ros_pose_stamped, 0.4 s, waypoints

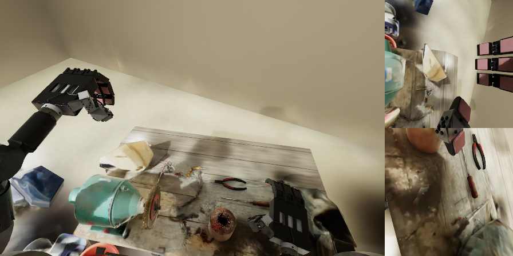R 370 -267 112, 77 55 -32, 39 -81 -44, 117, tips -37 84 167, 67 209 226, 64 236 200, 63 256 169. L 603 298 439, 43 -84 -33, -82 -51 25, 65, tips -26 -97 159, -18 -165 176, -26 -185 150, -24 -204 122. Base. Camera 109 1 843, 71 0 -71, 0 -100 0
right_pose: {position: {x: 0.3697, y: -0.2670, z: 0.1119}, orientation: {x: -0.809, y: -0.055, z: -0.498, w: 0.307}}
right_gripper: {position: 0.1170}
right_thumb: {thumb_x: -0.0367, thumb_y: 0.0844, thumb_z: 0.1674}
right_index: {index_x: 0.0671, index_y: 0.2091, index_z: 0.2258}
right_middle: {middle_x: 0.0640, middle_y: 0.2361, middle_z: 0.2005}
right_ring: {ring_x: 0.0634, ring_y: 0.2561, ring_z: 0.1690}
left_pose: {position: {x: 0.6025, y: 0.2981, z: 0.4395}, orientation: {x: 0.745, y: -0.329, z: 0.450, w: 0.366}}
left_gripper: {position: 0.0648}
left_thumb: {thumb_x: -0.0255, thumb_y: -0.0967, thumb_z: 0.1590}
left_index: {index_x: -0.0180, index_y: -0.1648, index_z: 0.1757}
left_middle: {middle_x: -0.0260, middle_y: -0.1853, middle_z: 0.1501}
left_ring: {ring_x: -0.0245, ring_y: -0.2041, ring_z: 0.1219}
base: {forward: 0.0000, left: 0.0000, turn_left: 0.000}

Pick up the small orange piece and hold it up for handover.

right_pose: {position: {x: 0.2838, y: -0.3011, z: 0.0517}, orientation: {x: -0.865, y: 0.097, z: -0.415, w: 0.263}}
right_gripper: {position: 0.1166}
right_thumb: {thumb_x: -0.0365, thumb_y: 0.0846, thumb_z: 0.1672}
right_index: {index_x: 0.0670, index_y: 0.2091, index_z: 0.2258}
right_middle: {middle_x: 0.0642, middle_y: 0.2361, middle_z: 0.2004}
right_ring: {ring_x: 0.0635, ring_y: 0.2561, ring_z: 0.1690}
left_pose: {position: {x: 0.6026, y: 0.2980, z: 0.4394}, orientation: {x: 0.745, y: -0.329, z: 0.450, w: 0.367}}
left_gripper: {position: 0.0641}
left_thumb: {thumb_x: -0.0259, thumb_y: -0.0967, thumb_z: 0.1589}
left_index: {index_x: -0.0182, index_y: -0.1647, index_z: 0.1756}
left_middle: {middle_x: -0.0262, middle_y: -0.1852, middle_z: 0.1500}
left_ring: {ring_x: -0.0245, ring_y: -0.2039, ring_z: 0.1219}
base: {forward: 0.0000, left: 0.0000, turn_left: -0.001}
